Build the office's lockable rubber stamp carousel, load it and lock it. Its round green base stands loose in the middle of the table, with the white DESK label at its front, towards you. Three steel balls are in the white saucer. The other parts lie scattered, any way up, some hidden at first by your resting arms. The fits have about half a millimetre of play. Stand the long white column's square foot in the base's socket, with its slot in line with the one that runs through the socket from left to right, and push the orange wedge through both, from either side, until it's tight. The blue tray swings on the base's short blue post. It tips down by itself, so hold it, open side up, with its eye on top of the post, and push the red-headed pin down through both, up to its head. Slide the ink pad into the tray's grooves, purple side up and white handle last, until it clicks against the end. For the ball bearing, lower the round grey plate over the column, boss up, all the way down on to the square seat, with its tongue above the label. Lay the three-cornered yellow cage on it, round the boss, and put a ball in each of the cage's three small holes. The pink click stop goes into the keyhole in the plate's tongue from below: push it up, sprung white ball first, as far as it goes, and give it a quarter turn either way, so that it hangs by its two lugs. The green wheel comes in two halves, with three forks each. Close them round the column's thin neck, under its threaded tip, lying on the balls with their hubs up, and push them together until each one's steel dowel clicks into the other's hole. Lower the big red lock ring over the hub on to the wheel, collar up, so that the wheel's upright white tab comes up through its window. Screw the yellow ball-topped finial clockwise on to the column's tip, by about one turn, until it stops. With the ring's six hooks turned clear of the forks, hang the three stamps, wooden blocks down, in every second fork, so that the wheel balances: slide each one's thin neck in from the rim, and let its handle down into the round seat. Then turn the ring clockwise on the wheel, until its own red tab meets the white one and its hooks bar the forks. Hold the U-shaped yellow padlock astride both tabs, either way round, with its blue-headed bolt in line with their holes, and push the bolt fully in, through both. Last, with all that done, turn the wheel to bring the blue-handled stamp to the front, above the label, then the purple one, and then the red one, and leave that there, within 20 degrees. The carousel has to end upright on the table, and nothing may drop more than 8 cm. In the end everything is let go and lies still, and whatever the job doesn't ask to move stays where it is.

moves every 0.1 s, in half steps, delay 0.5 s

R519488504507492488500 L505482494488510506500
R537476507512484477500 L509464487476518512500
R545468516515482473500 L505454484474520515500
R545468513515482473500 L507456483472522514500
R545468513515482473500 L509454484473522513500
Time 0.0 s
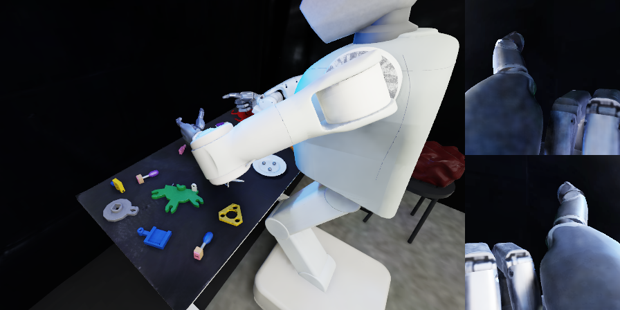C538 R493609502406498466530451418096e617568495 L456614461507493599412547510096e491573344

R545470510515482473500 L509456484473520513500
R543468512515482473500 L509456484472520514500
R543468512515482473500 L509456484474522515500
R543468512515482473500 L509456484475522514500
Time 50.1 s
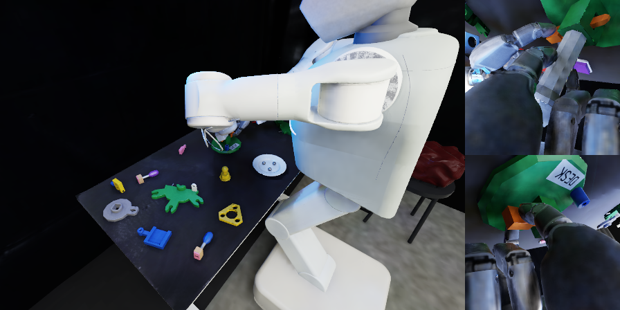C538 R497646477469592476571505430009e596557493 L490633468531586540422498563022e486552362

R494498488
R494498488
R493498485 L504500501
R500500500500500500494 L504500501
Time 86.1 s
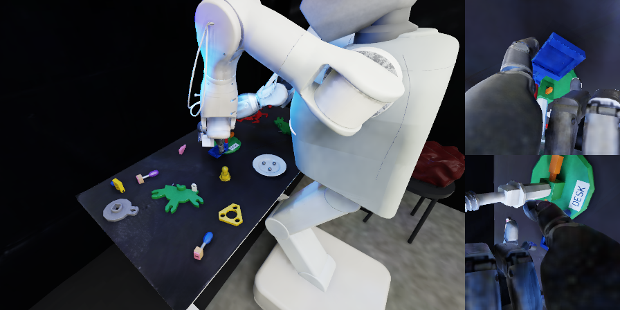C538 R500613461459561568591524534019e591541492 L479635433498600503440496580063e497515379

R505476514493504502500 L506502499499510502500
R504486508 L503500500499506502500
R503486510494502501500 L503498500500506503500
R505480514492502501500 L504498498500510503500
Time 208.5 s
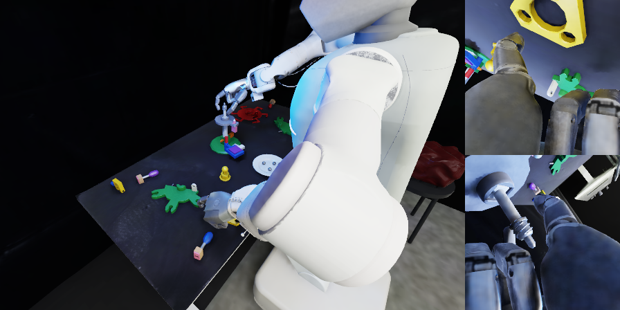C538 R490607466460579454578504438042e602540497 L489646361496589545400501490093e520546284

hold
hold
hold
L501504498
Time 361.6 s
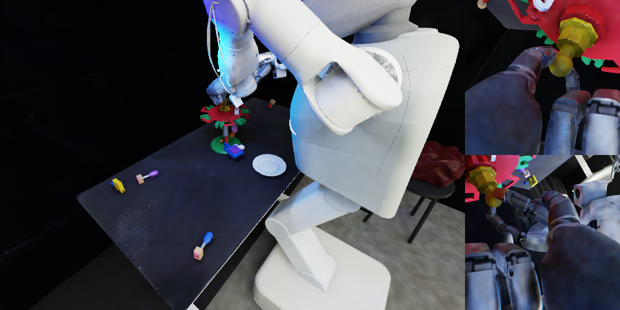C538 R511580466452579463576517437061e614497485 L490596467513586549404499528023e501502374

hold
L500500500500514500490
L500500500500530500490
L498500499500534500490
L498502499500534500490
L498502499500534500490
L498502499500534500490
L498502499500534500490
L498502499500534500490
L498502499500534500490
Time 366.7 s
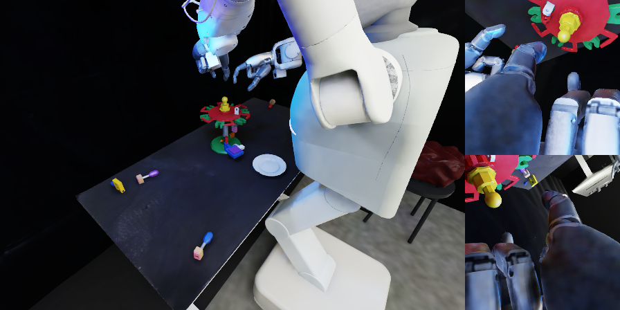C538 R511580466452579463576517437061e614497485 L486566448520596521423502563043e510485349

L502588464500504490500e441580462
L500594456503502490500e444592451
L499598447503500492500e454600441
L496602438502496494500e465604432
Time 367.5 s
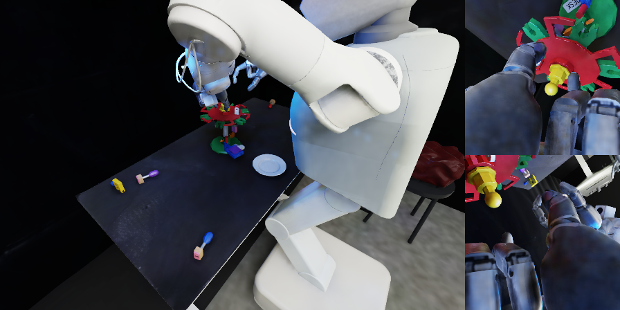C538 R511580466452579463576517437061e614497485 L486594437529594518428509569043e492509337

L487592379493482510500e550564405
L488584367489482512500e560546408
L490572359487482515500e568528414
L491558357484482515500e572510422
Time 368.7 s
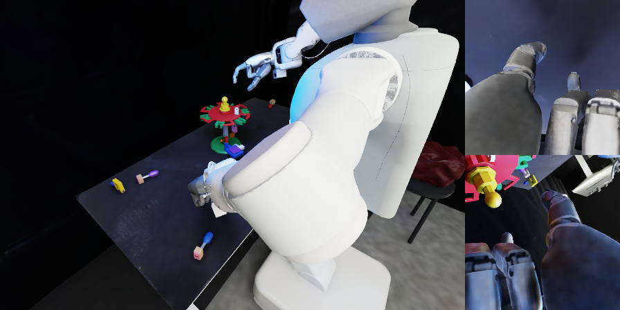C538 R511580466452579463576517437061e614497485 L481643364504600504411502545043e514542287

hold
hold
hold
hold
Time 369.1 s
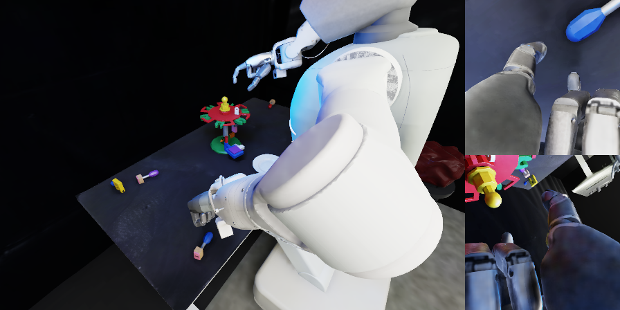C538 R511580466452579463576517437061e614497485 L481645348497600493409500542043e522538283

L498500499
L496502495
L498504493
L498504493
L499504494
L499504494
L498504493
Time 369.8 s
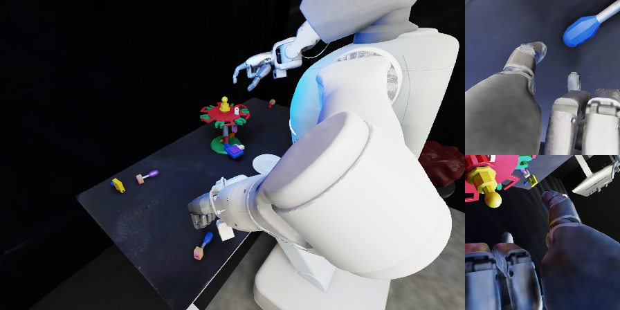C538 R511580466452579463576517437061e614497485 L481645346496600493409499542043e523537282

L498502493
L499502494
L499504492
L499504492
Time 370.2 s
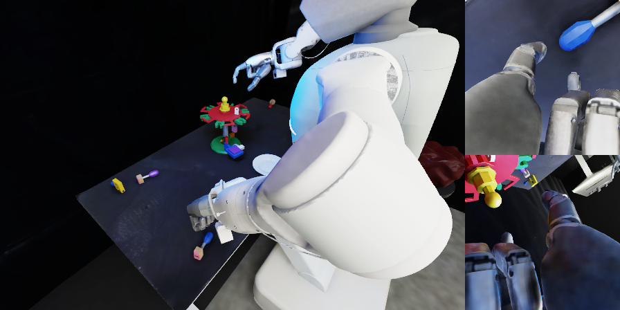C538 R511580466452579463576517437061e614497485 L481645345496600493409499542043e523537282

L499504494
L499504494
L499504494498500499500
L499504494
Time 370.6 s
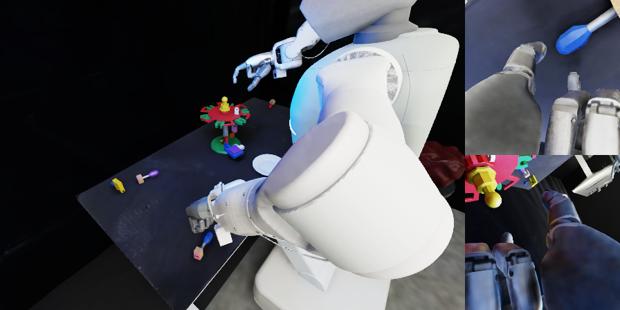C538 R511580466452579463576517437061e614497485 L480646344496600493409499542043e523537282

L498504496
L498506496
L499506494
L499504494
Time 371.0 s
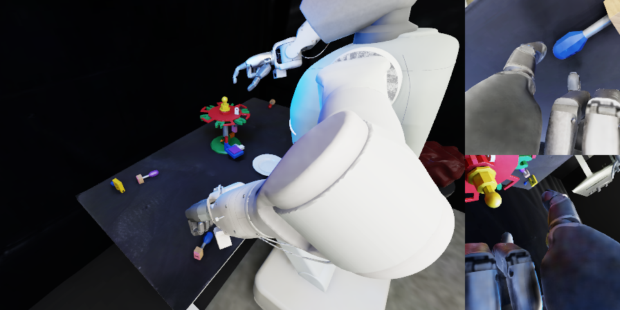C538 R511580466452579463576517437061e614497485 L480647342496600493409499542043e523537282

L499504494
L499506494
L500504497
L501504498
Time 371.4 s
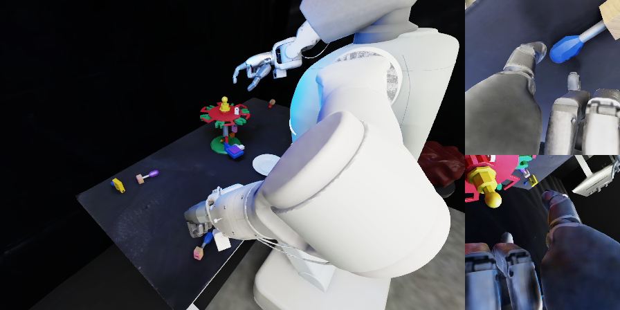C538 R511580466452579463576517437061e614497485 L479648341496600492409500542043e523537282

L501508498
L500508497
L498508499
L500508500
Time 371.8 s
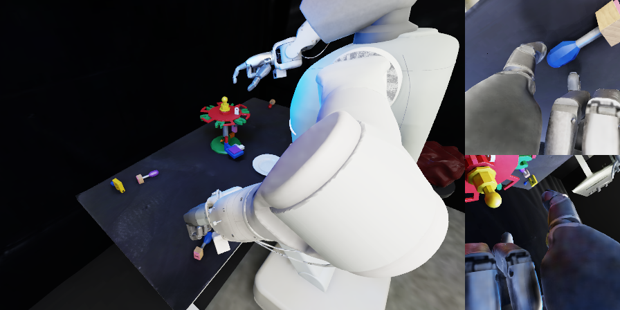C538 R511580466452579463576517437061e614497485 L479649340496600492409500542044e522537283

L500504500
L501504498
L501506498
L500506500
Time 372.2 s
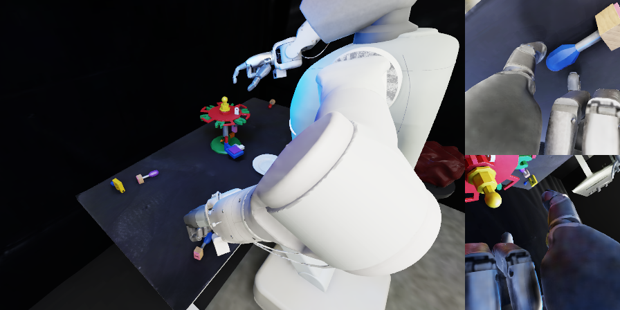C538 R511580466452579463576517437061e614497485 L479650340496600492409500542044e521538283

L500506500
L501504498501500498487
L501500498501500498487
L500500500500500500495
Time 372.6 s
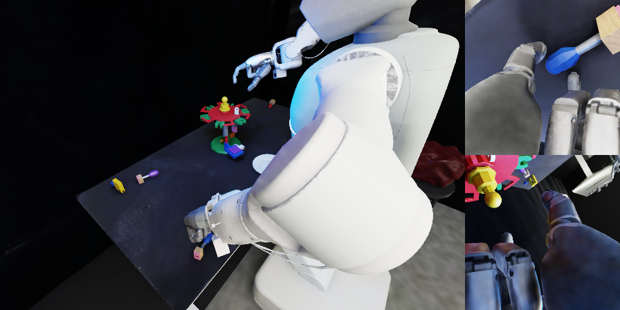C538 R511580466452579463576517437061e614497485 L479651340496600492409500542044e520538283

hold
hold
hold
hold
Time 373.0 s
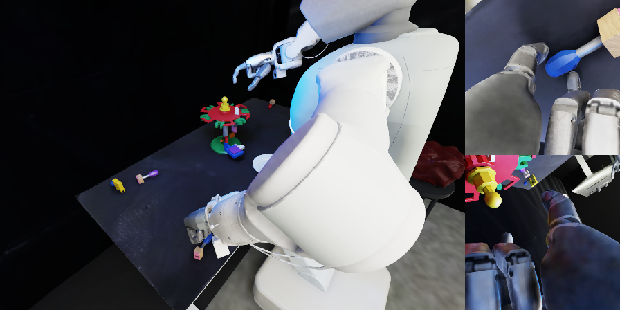C538 R511580466452579463576517437061e614497485 L479652340496600493409500542036e519539284

L500502500500500500495
L500502500500500500495
L500502500500500500471
L500502500500500500473
L500500500500500500484
L500500500500500500484
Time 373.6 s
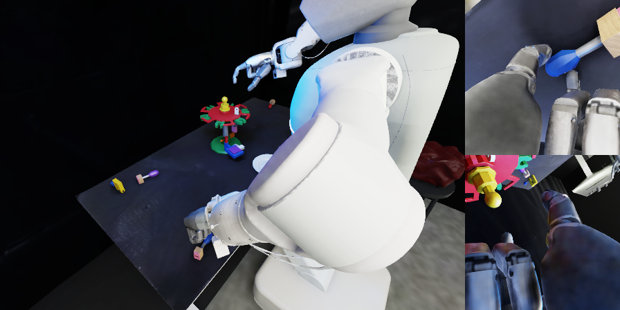C538 R511580466452579463576517437061e614497485 L479652340496600493409500542032e519539284

L500500500500500500484
hold
hold
hold
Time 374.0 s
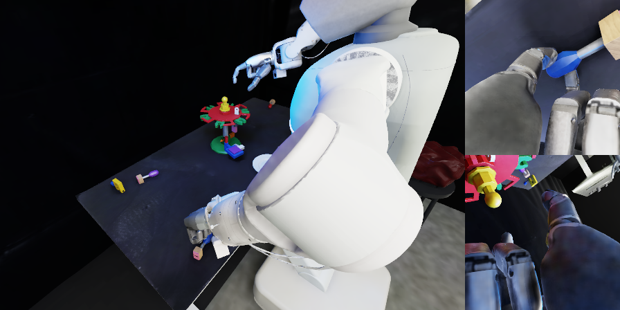C538 R511580466452579463576517437061e614497485 L479652340496600493409500542019e520538284

hold
L500476500
L500452500
L498438516508500496490
L499430532516500492490
L499458519511498495490
L500490503
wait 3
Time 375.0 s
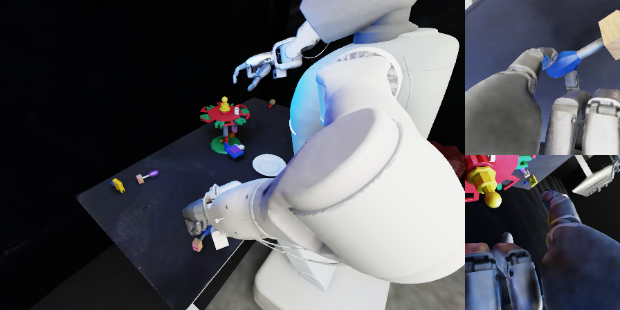C538 R511580466452579463576517437061e614497485 L479642343499600497410501543019e527536281

L496500502501502498490e496500502
L489500512504502495490e482500507
L480498527507504490490e465500514
L476496547513508485490e452502522
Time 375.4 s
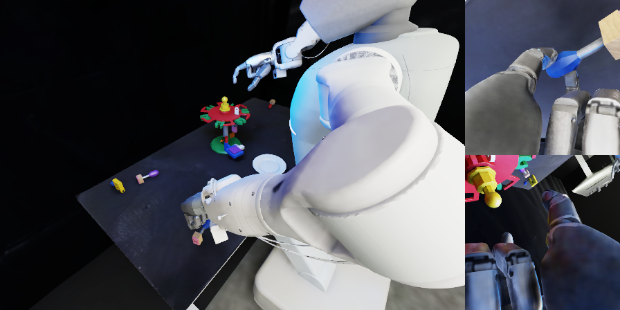C538 R511580466452579463576517437061e614497485 L479639344500600500409500542019e529535280

L473494567520508483490e442506529
L471490590527508480490e434514536
L473484612535506476490e433526540
L477474629543506475490e438538544
L480464639549504474490e444546546
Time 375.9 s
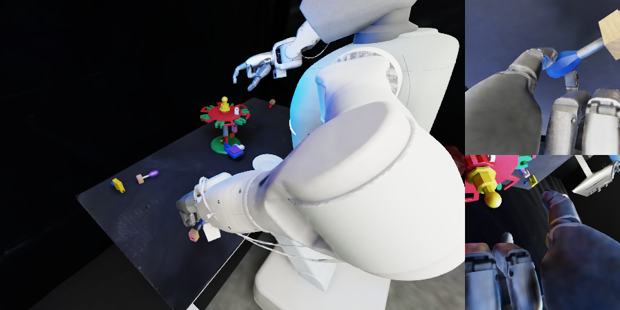C538 R511580466452579463576517437061e614497485 L476638348506600504410503544019e524535282

L483456639552500473490e452554545
L483448631553496475490e464558543
L482446613553492475490e476562537
L479450589549490477490e485560531
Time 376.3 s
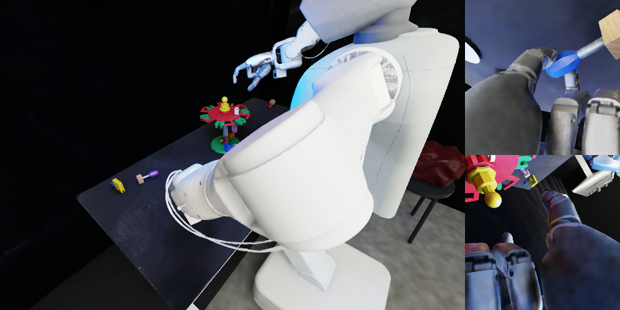C538 R511580466452579463576517437061e614497485 L469635369522594526413507549019e511539289

L477456565543490482490e491550526
L481466543532492486490e497538518
L489482522519494491490e500522510
L497494508507498498490e500508503
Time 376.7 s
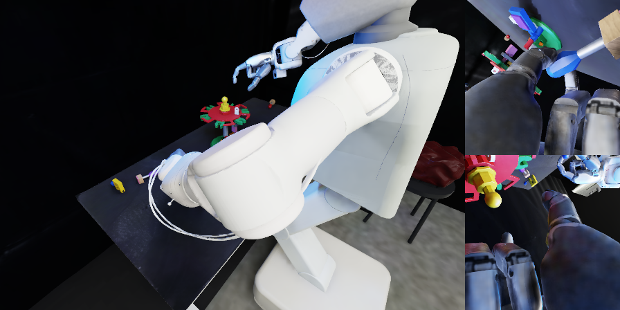C538 R511580466452579463576517437061e614497485 L464624397537571560413503550019e502549298

hold
hold
hold
hold
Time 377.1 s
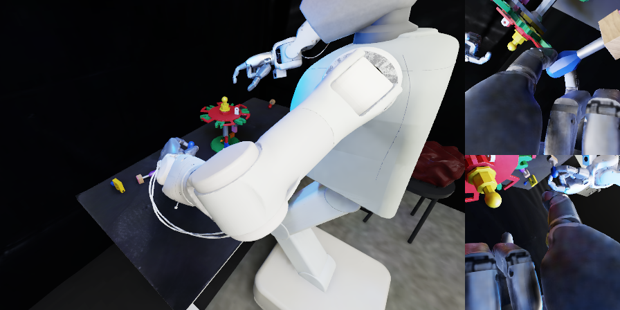C538 R511580466452579463576517437061e614497485 L460616409540547579410501544019e500559303

L519498521507502498490e500514507
L558488573525506489490e502550524
L599472615544506478490e514590542
L610458620553502472490e529608548
L590454593549496474490e540598544
L554466555531496481490e533564529
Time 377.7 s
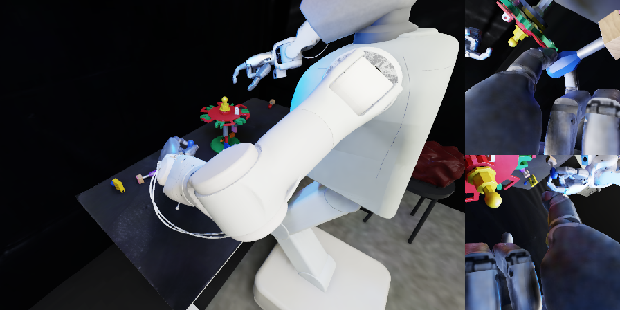C538 R511580466452579463576517437061e614497485 L460615410540544581410500544019e501562304

L520486520512498491490e515526511
L503496502
hold
hold
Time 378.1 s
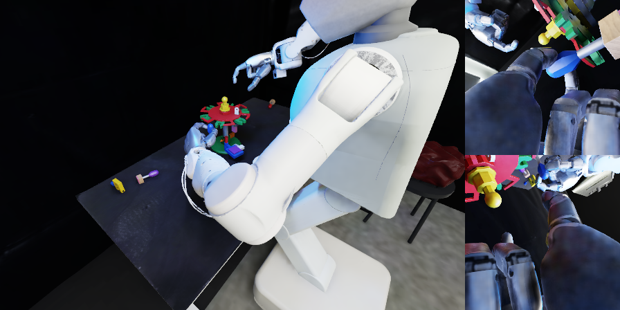C538 R511580466452579463576517437061e614497485 L479609432545511588411499546019e504577311

hold
L499500504
L500498507502498501490
L500498507
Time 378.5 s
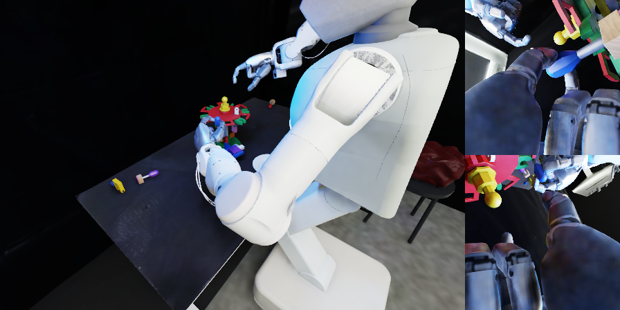C538 R511580466452579463576517437061e614497485 L484606436545500589411501545019e508584314

L501498506502498501490
L502498507e513514502
L502500507e515516503
L504502508
L502500507
L502500507
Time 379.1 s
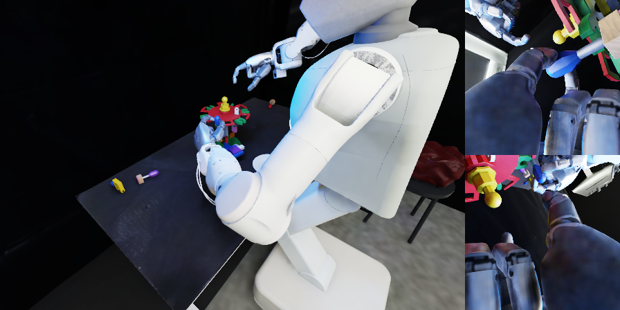C538 R511580466452579463576517437061e614497485 L483605438543499590410500543019e508585315

L502502507
L502500507
L502500507e512514504
L501500508e514516505
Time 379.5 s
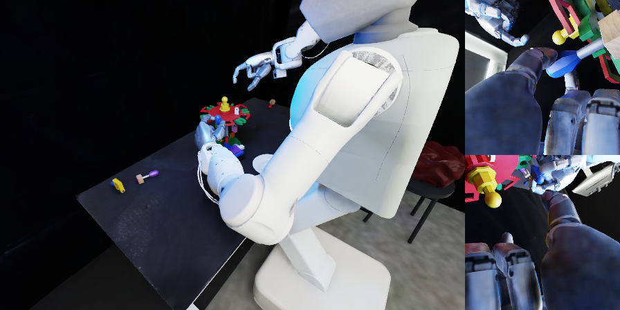C538 R511580466452579463576517437061e614497485 L484605439543499590410499543019e509587316

L502502507
L502500507
L502500507
L502500507
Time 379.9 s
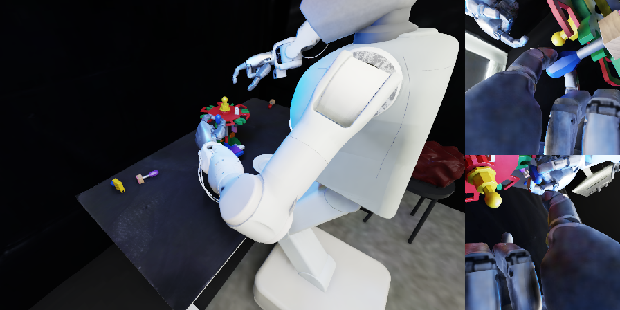C538 R511580466452579463576517437061e614497485 L484605440543499590410499543019e510588317

L502500507
L502500507
L501502508e511512505
L501502506e514514505
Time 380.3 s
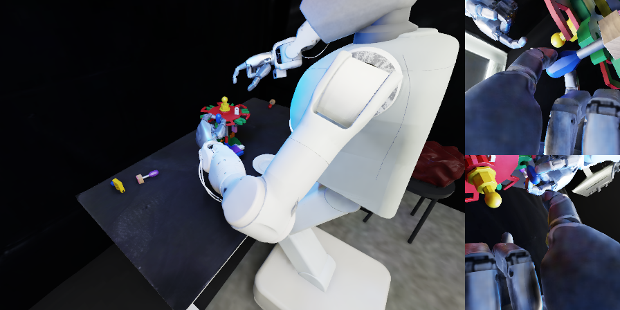C538 R511580466452579463576517437061e614497485 L484605442543499590410499543019e511590318

L503504502
L502506501
L502506501
L502506501
